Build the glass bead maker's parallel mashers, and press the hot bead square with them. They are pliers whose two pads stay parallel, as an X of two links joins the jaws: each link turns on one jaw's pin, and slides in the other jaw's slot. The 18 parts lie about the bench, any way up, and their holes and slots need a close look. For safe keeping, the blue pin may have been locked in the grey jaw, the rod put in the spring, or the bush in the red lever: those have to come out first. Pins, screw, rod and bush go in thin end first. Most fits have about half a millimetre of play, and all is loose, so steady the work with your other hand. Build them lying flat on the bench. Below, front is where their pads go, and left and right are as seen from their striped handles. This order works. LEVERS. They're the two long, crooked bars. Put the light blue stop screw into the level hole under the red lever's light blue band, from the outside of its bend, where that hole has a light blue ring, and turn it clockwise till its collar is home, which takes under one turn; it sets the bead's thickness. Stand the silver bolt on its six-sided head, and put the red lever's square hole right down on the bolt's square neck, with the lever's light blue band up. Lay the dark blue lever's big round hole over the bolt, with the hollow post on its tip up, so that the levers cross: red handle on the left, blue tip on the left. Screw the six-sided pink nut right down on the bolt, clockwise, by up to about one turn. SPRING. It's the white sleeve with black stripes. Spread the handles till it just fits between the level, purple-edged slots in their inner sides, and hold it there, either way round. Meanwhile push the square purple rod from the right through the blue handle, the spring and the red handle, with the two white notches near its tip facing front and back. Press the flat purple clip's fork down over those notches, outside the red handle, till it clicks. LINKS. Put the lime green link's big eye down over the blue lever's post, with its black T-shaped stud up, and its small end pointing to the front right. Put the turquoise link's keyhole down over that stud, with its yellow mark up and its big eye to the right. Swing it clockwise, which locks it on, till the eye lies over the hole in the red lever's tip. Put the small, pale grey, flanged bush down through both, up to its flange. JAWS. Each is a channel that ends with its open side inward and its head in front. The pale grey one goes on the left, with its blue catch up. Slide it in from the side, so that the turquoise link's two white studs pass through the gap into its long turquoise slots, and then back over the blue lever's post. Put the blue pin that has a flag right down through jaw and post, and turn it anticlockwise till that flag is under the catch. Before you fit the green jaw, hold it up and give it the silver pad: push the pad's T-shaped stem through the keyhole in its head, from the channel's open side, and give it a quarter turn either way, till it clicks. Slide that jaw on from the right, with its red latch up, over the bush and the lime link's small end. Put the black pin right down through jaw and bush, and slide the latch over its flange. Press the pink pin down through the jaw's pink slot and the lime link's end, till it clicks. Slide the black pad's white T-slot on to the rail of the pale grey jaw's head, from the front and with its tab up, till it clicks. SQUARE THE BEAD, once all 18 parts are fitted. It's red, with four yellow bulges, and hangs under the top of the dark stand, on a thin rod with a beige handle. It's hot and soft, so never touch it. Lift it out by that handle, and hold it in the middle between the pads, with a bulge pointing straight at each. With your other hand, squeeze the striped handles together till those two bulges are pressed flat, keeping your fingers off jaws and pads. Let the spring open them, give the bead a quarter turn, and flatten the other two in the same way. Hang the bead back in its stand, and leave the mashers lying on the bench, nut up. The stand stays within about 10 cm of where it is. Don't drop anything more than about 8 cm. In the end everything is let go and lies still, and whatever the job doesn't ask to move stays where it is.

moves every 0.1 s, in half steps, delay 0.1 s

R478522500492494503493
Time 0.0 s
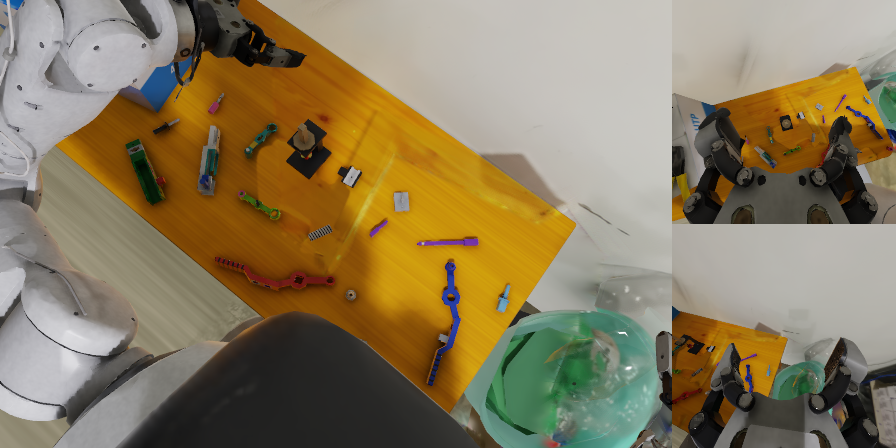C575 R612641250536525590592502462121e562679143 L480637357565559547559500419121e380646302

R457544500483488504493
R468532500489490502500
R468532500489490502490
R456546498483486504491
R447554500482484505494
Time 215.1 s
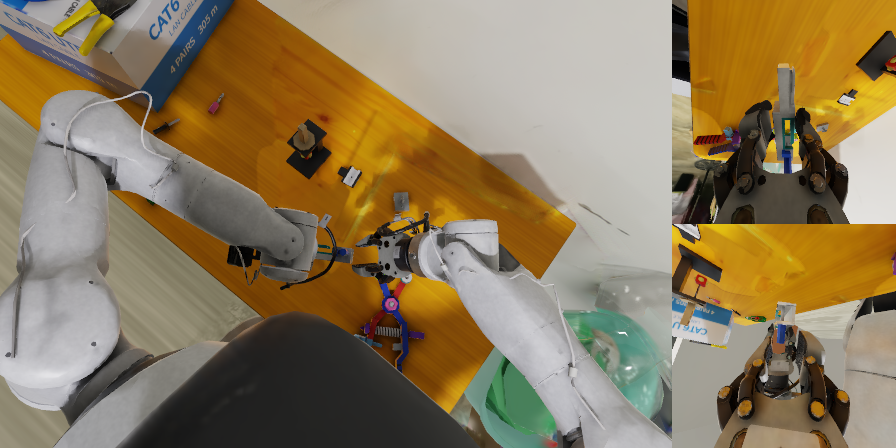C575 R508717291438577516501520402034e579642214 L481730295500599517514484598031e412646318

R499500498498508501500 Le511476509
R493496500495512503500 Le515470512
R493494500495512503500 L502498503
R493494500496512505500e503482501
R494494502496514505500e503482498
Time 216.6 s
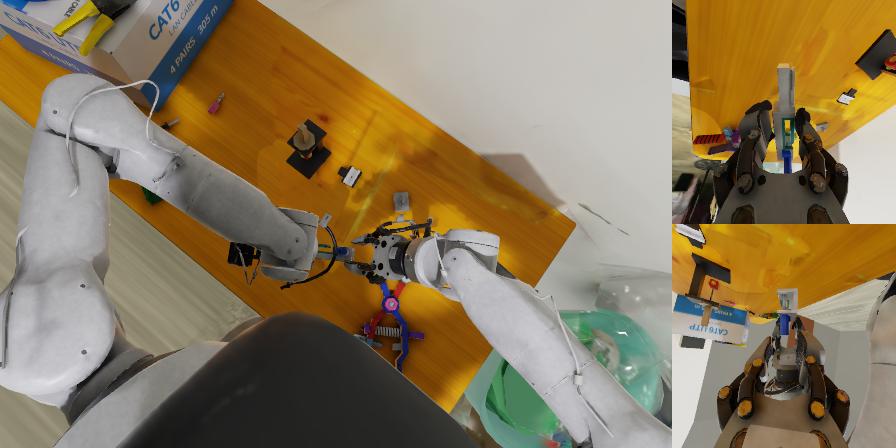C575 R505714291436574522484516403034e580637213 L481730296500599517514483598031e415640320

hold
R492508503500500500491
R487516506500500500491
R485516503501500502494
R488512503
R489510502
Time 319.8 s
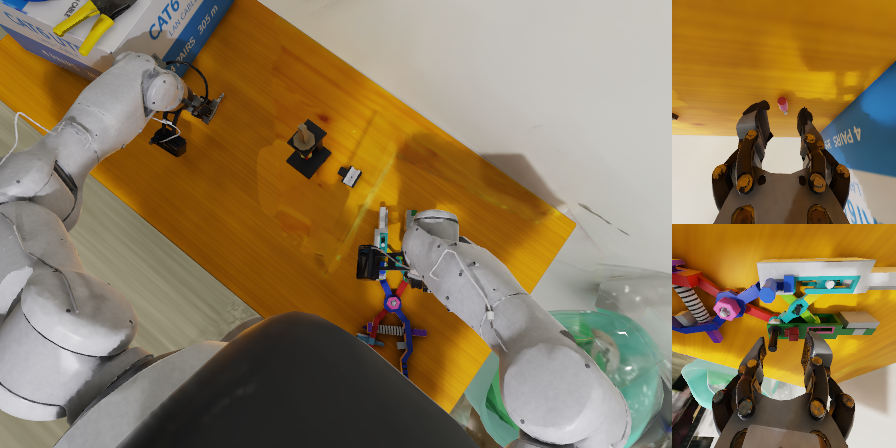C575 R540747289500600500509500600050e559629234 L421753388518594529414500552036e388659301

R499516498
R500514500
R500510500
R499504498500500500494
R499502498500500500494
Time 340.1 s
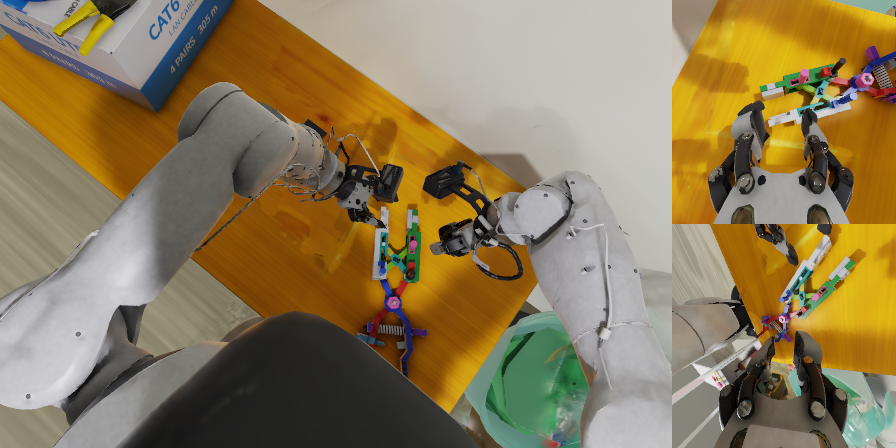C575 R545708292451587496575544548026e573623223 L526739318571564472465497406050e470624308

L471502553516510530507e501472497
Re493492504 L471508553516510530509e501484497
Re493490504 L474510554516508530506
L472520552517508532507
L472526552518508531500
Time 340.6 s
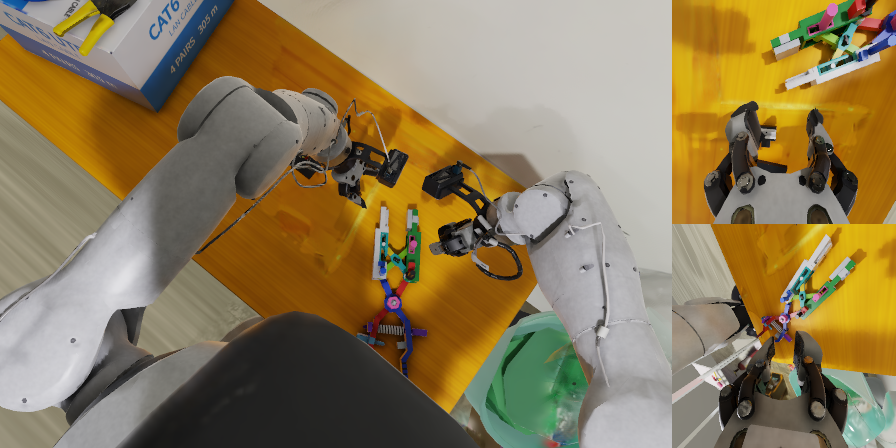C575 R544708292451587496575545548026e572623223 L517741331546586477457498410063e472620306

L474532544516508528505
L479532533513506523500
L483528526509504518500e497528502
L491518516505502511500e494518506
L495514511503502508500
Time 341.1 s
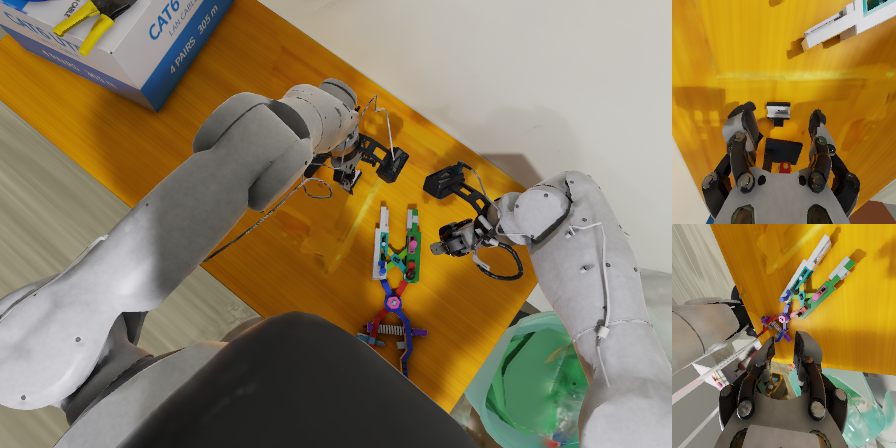C575 R545708292451587496576544548026e572622223 L511748341525596486453500412068e474625304

L492516513504502509500
L491516511504502509500
L494512509503502505500
L494512506503502505500
L493512507502502506500
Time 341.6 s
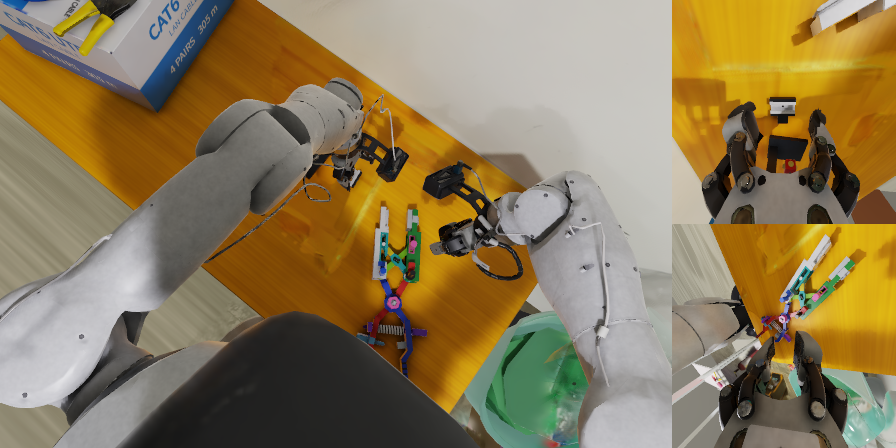C575 R545708292451587496575545548026e572622223 L510750344518598489451500413068e474629304

L496510505502500506500
L494510506503500505500
L495508503
L496506501
hold
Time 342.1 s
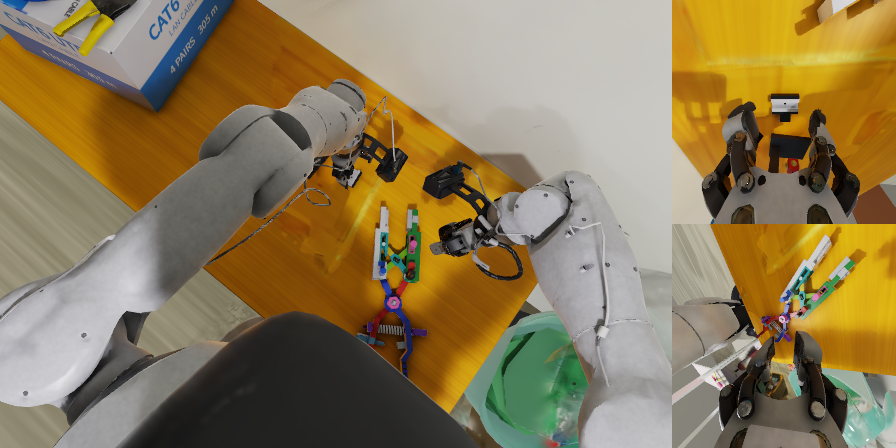C575 R545708292451587496575545548026e572622223 L509752346515598491451499413068e474631304

hold
hold
L497512499499500503490
L499522498501500502490
L499524496500500500494
L498518497
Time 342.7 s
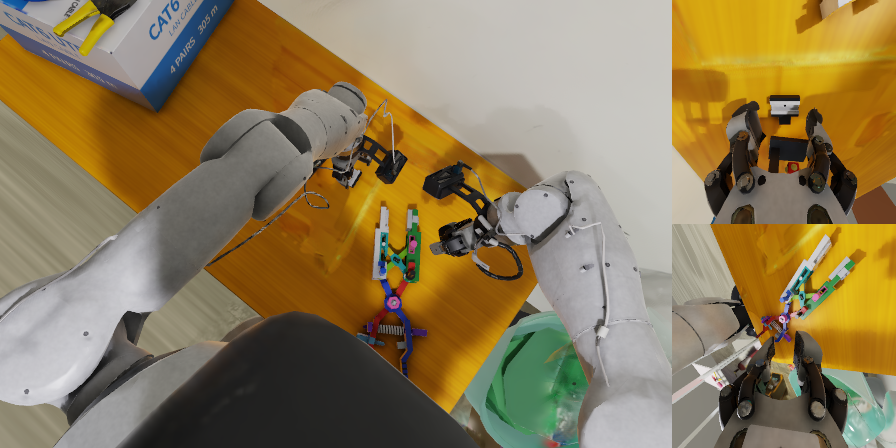C575 R545708292451587496575545548026e572622223 L508755345514599491450499413060e474634303

L502514499500500500494
L502514499500500500494
L501514497
L501514497
L502512499
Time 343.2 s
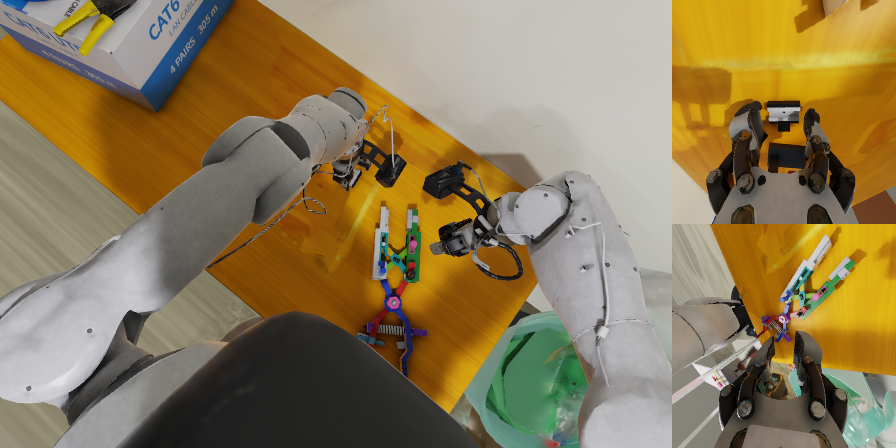C575 R545708292451587496575545548026e572622223 L509759345514599491450499414054e473638303

L502506499499498498478
L502502499499498498478
L502500499500500500487
L502500499500500500489
L501500497500500500489e493500507
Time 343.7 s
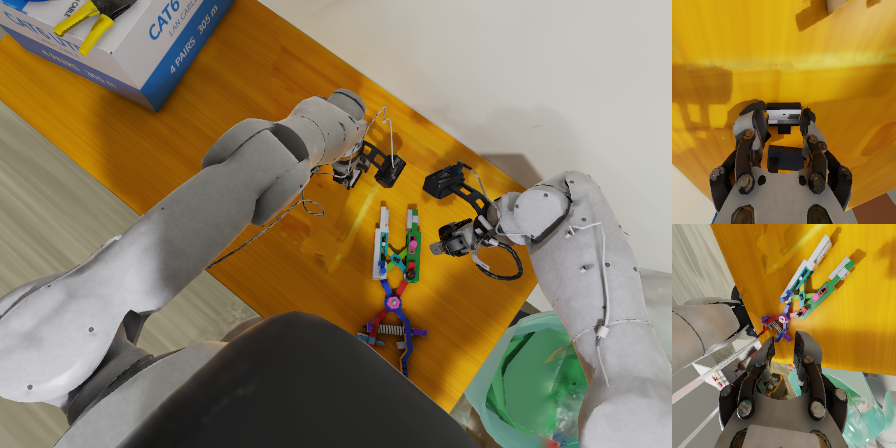C575 R545708292451587496575545548026e572622223 L509760345514599491450499413044e473639303

L502500496499500498489
hold
hold
hold
hold
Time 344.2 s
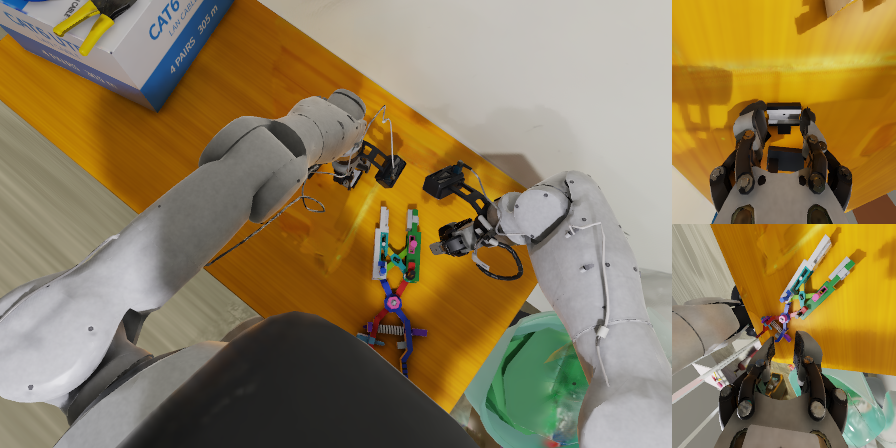C575 R545708292451587496575545548026e572622223 L509760345514599491450499413044e472639304

hold
hold
hold
L502474499501502502490
L502446496503504501490
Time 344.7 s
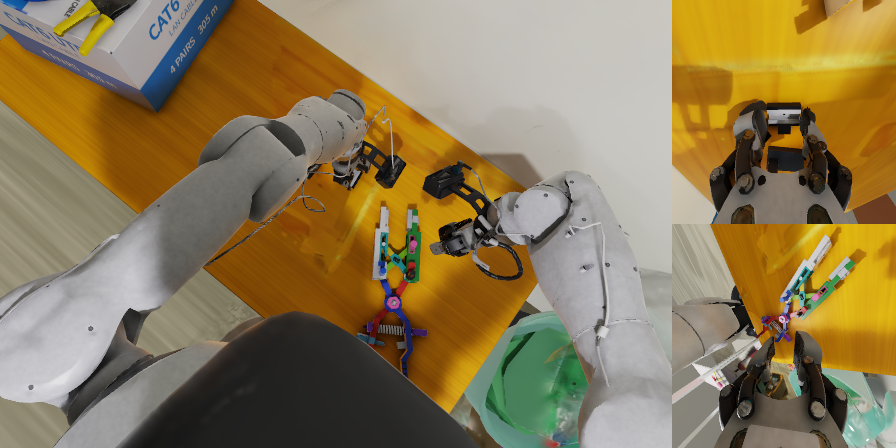C575 R545708292451587496575545548026e572622223 L508759344514599491450499413044e473637304

L515446487515516497490
L517462474522526497490
L514474459521530498490
L513476465523530499490e519442475
L514478467523530499490e513448479
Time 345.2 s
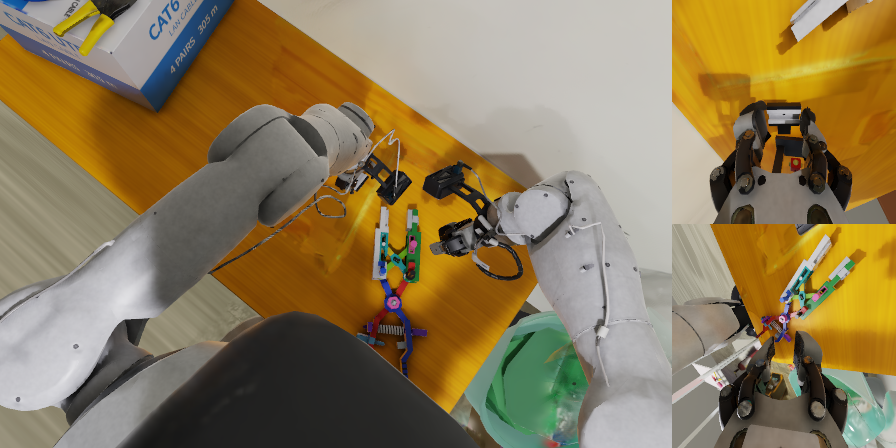C575 R545708292451587496575545548026e572622223 L511750340515599504435513425044e480622298

L521476459521528496490
L519478461522530497490
L516480463523530499490e510464479
L516480463523530499490e502468489
L519478461519528497490
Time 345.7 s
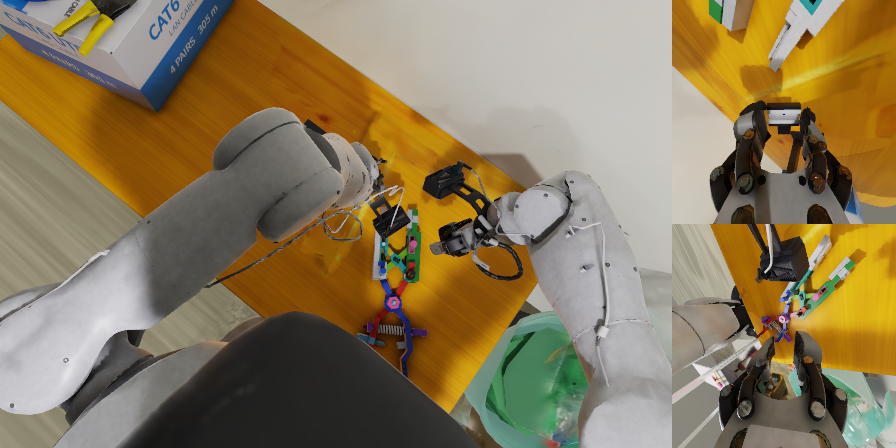C575 R545708292451587496575545548026e572622223 L516745331521596521418528451043e484612292

L518478462521528496490
L516480463524530496490e505480482
L514482464523530499490e500484493
L518480462519526497490
L519480463522528497490
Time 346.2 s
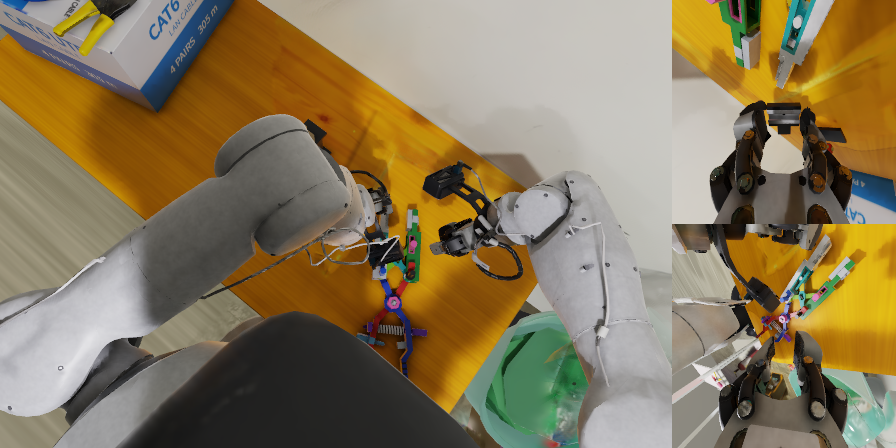C575 R545708292451587496575545548026e572622223 L520740322531589533410539481043e486606287

L518480462523530499490e510494479
L516482463523530499490e503494491
L518482462521528496490
L516482463522530497490
L517480464525530498490e510502476
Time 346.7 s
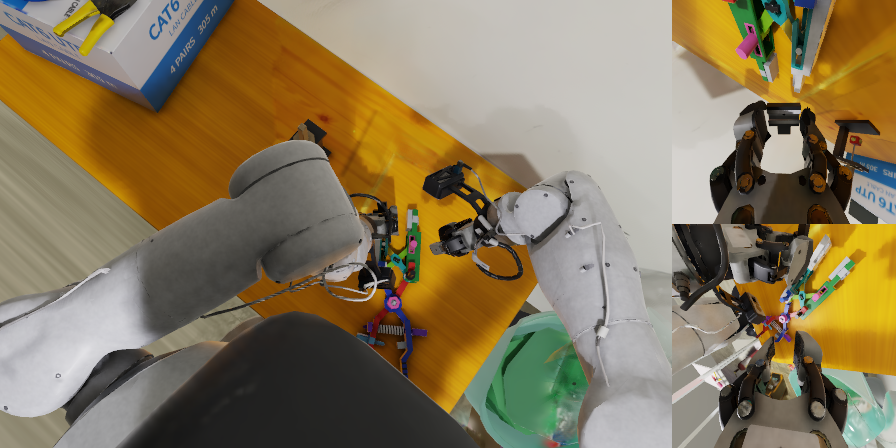C575 R545708292451587496575545548026e572622223 L525735313544580541410542514043e489605280

L515480468525530498490e502502496
L513484462521528498490
L513484462521528498490
L516484463522530497490e500510507
L514484464522528497490e499512513
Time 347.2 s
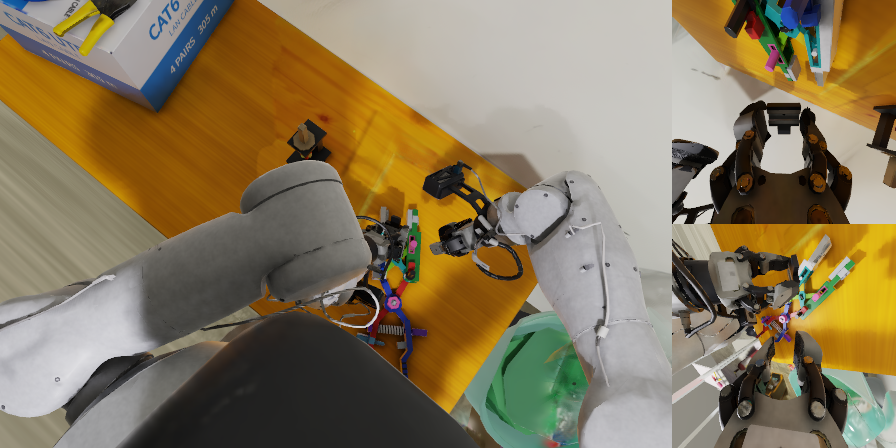C575 R545708292451587496575545548026e572622223 L530729304558569544420537547043e491606276

L512486463522526497490
R488508511 L513486465521526498490
R476516518 L510490469517524501490e498510508
R473518518 L509490477513518498490e496508515
R485510510 L504496488506508498490
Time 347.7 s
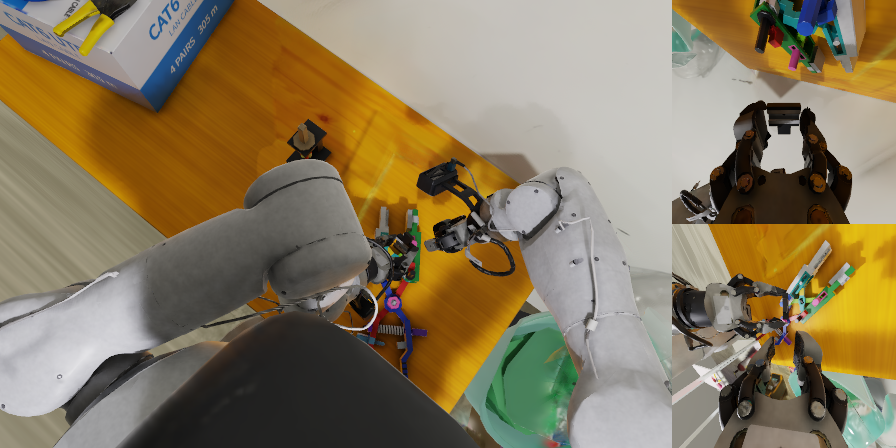C575 R542710294451587496575544548026e570624225 L534725296569560541435527571043e491608277

R488506511498500501500
R486508512 Le483506540
R485508510 Le478508551
R490508507
R491506508
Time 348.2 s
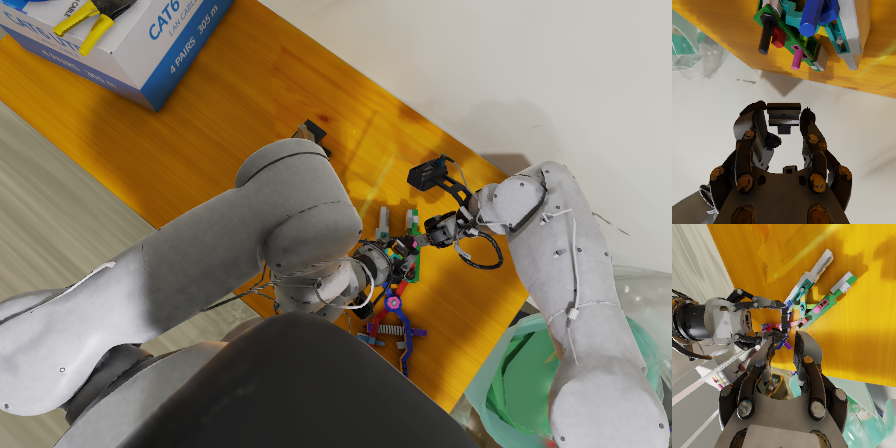C575 R539712297451587496575545548026e567626228 L534724295570559540436527572043e488610283

R490506507 Le476512547
R490506507 Le468514560
R492504506
R493502504
Le483508526
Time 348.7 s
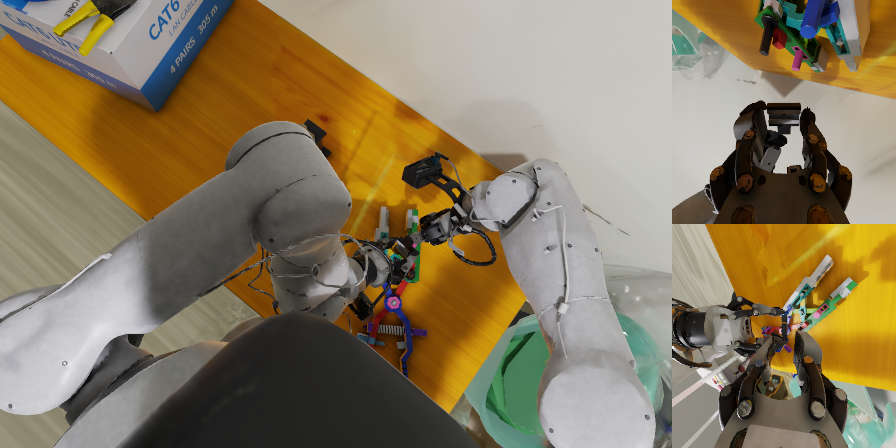C575 R537713299451587496575545548026e565628230 L534725294570559540436527572043e486611288

Le483508526
hold
hold
hold
hold
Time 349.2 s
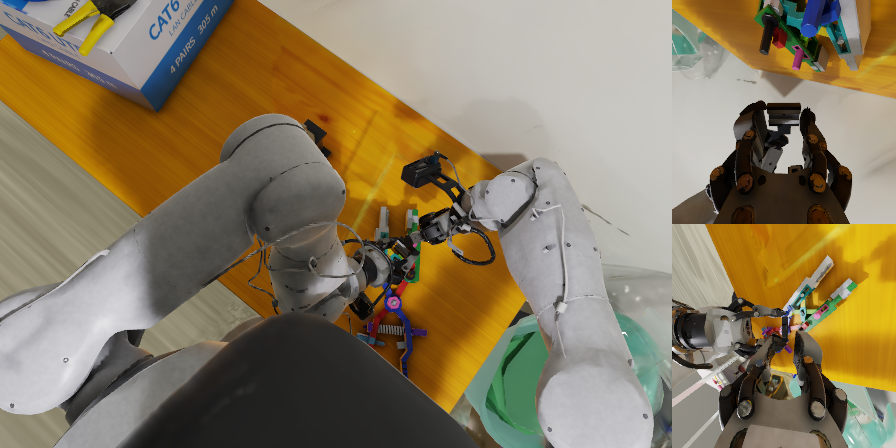C575 R537713299451587496575545548026e565628230 L534724294570559540436527572043e484612291

hold
hold
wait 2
R496508498498500501493
R491516497498500501493
R489518498498500501495
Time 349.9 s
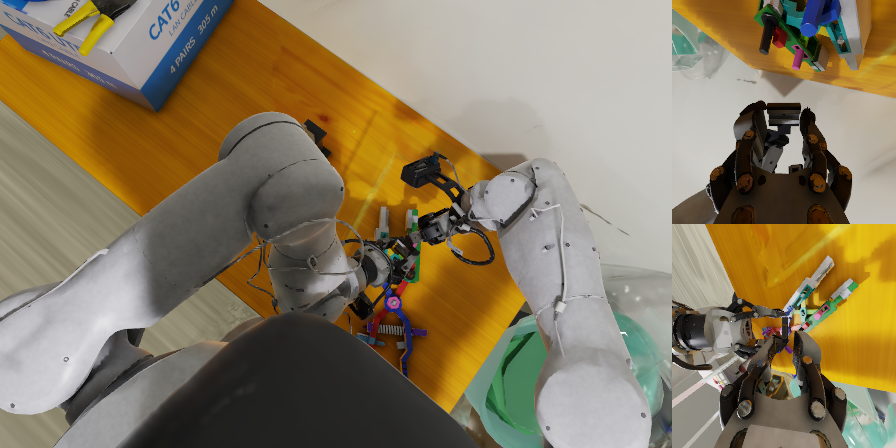C575 R536714299450587495575546548022e565628230 L534724294570559540436527572043e484612291

R493514497
R496512498
R496512498
R496514498
R496514498
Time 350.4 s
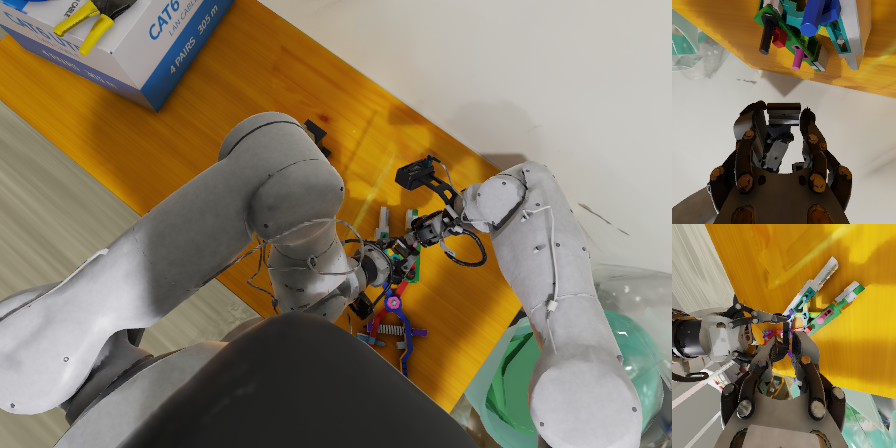C575 R534717298450586495575546547019e564630231 L534724294570559540436526572043e484612291

R498510497
R501506497500500500480
R502504499500500500480
R502502499500500500492
R502500499500500500493
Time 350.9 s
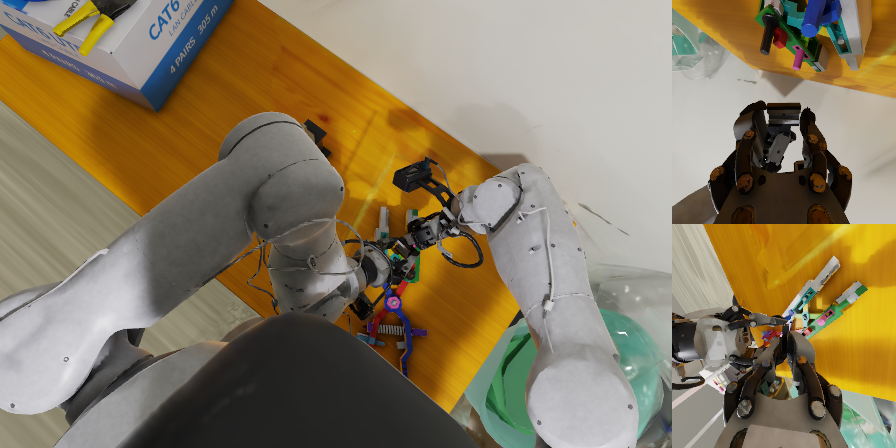C575 R533719298450586495575546547007e564631231 L534724294570559540436527573043e484612291

R502500499500500500493
R502500499500500500493
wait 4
L499500503500500500514
hold
hold
L499500498500500500493
L499500498500500500491
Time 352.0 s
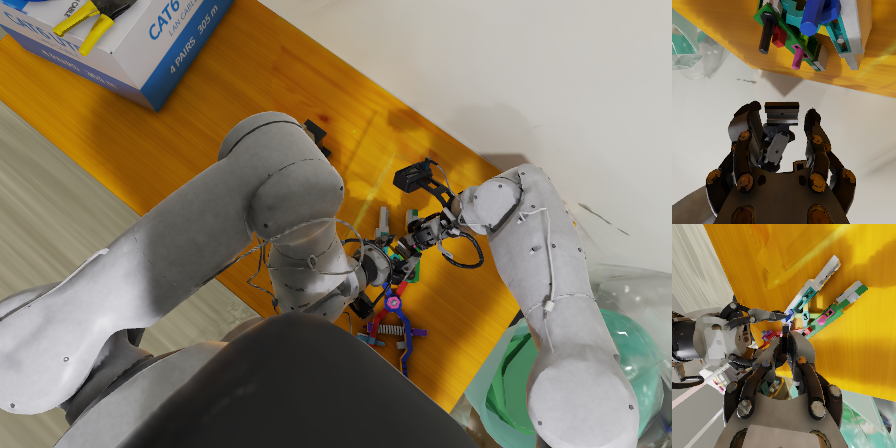C575 R534719298450586495575546548007e564631231 L534724295570559540436527572055e484612292

L499500498500500500494
hold
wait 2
L495496496500500500507
L488490493500500500507
R507476514501504502493 L483496475497494507500e484504523
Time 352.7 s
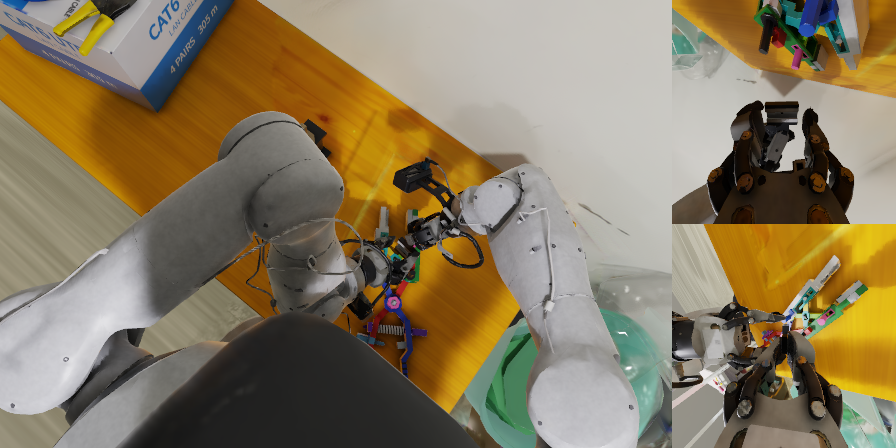C575 R533719298450586495575546547007e564631231 L533724294570559540436526572052e484612292

R514450529504508502493 L479506461494488513500e483512526
R518436541507510503493 L489522452491486516500
R518436538504510502493 L500530457491486516500
R518436538504510502493 L505532458491486516500e502538506
R515438543507512503493 L505534458492486517500e498546511
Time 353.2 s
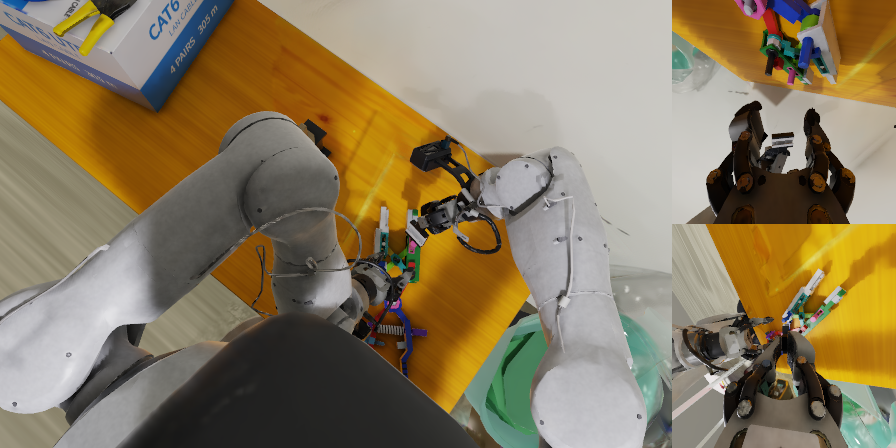C575 R538706305448586500577547543007e563628231 L529728286557569545425519564054e483615293

R516440545506514501493 L504534459491486516500
R516442545506514501493 L505534461491486516500
R511456555511522498493 L505540453491482518495
R509470564512530492493 L507546445490480521495e506570487
R501502555511530488493 L507548442490480524500e502580489
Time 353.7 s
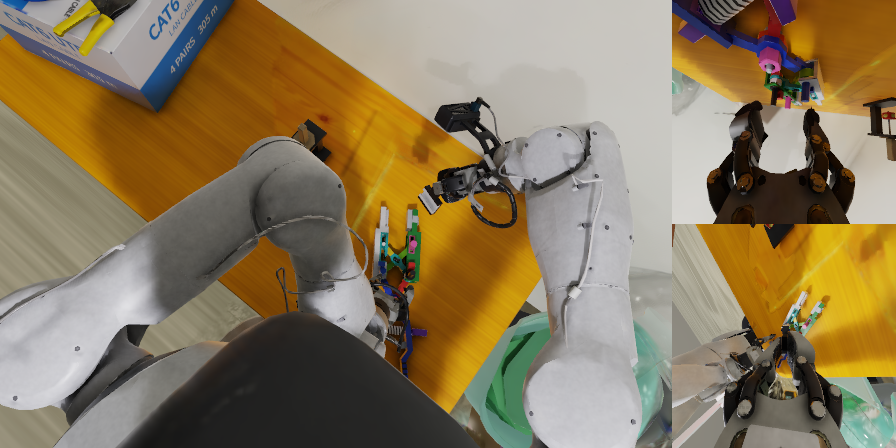C575 R543693317450585515584544531007e560625233 L529738277536580548414509551052e485625292

R493526548513528487493 L502548446488478522500
R487550531512524485493 L507526467492488510500
R485562524510524483493 L506508487
R485548510506514487493 Le488520511
R483548507505510489493 Le486522512
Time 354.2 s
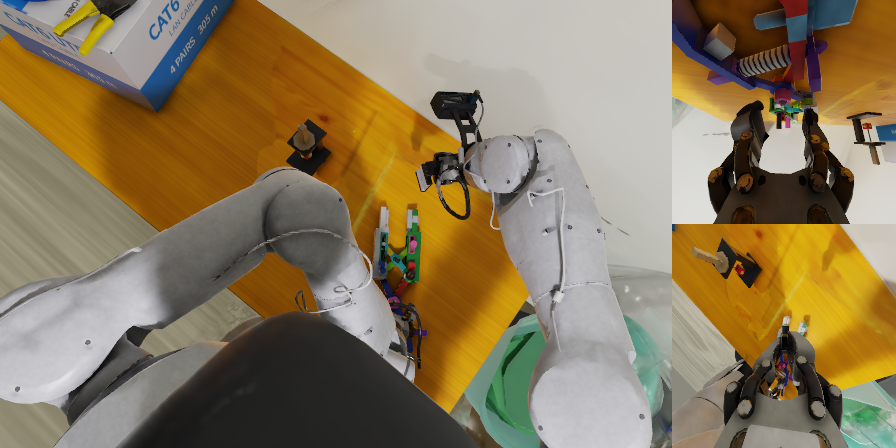C575 R542702328468588535595529513007e561622233 L529745269521586546409500541050e486636289

R482560512508514487493
R474572508506514487493e494534506
R471574503504512488493e491542508
R465572505506510491493
R466574503505510489493
